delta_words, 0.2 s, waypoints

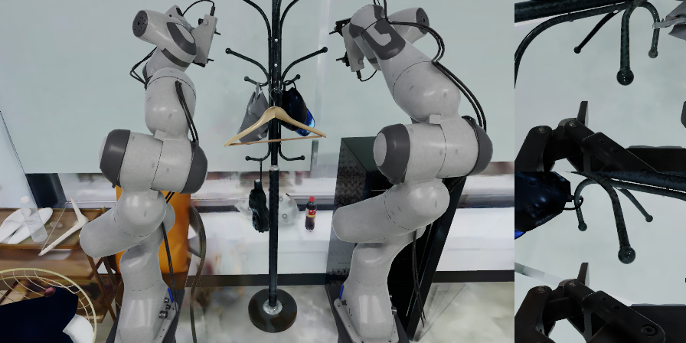R 271 159 1239, -49 28 82, -31 -94 14, 88. L -151 156 1242, 47 29 83, -31 94 -15, 87. Camera 1703, -1 47 88, 100 1 0

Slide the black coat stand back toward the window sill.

R right 3 up 3 away 2 tipnear 1 close 1 L near 5 tipaway 0 open 1
